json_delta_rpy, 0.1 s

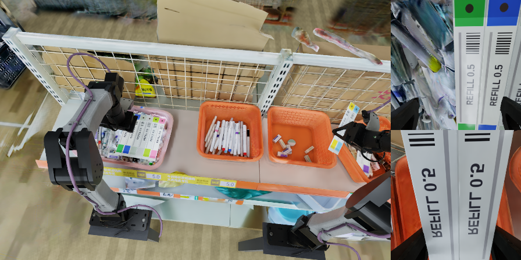R 329 -435 193, 51 36 -78, -13 -86 -49, 51. L 308 355 123, 3 7 -100, -7 -99 -7, 73. Camera -85 47 909, 47 3 -88, 10 -99 2

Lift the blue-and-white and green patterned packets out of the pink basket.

{"right": {"position": {"x": 0.7, "y": -10.5, "z": -1.6}, "rotation": {"roll": -2.0, "pitch": 1.7, "yaw": -0.3}, "grip": 0.50}, "left": {"position": {"x": -0.4, "y": 0.1, "z": -2.1}, "rotation": {"roll": 0.1, "pitch": 0.1, "yaw": -0.1}}}
